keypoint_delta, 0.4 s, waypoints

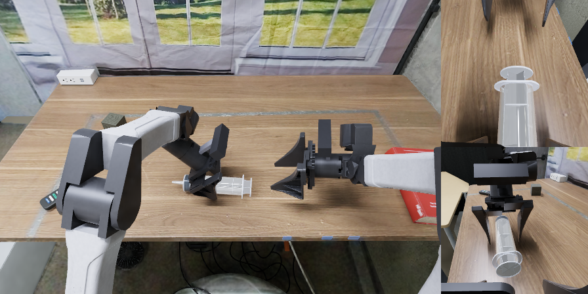R 139 544 420, -94 23 25, 26 2 97, 74. L -21 606 436, 70 71 -11, -13 -3 -99, 74. Camera 627, -1 72 69, 100 1 0

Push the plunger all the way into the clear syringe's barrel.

R500500500499500495501500504 L484477502501499503500499495
